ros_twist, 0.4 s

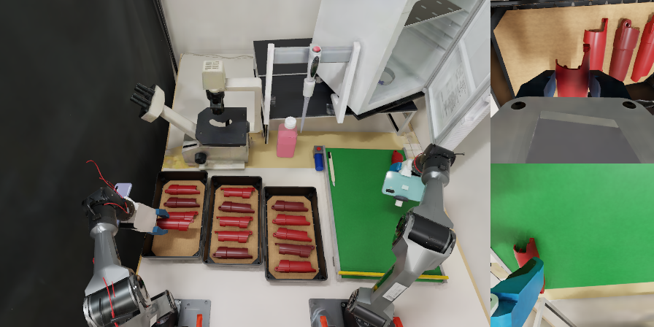R 450 -514 105, 36 -13 -92, 29 96 -2, 45. L 255 309 102, 26 -19 -95, 96 -1 27, 33. Camera -117 25 1007, 56 2 -83, 1 -100 -2

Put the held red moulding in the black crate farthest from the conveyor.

right_twist: {linear: {x: 0.002, y: -0.002, z: 0.000}, angular: {x: 0.00, y: -0.01, z: 0.00}}
right_gripper: {position: 0.044}
left_twist: {linear: {x: 0.000, y: 0.000, z: 0.000}, angular: {x: 0.00, y: 0.00, z: 0.00}}
left_gripper: {position: 0.026}
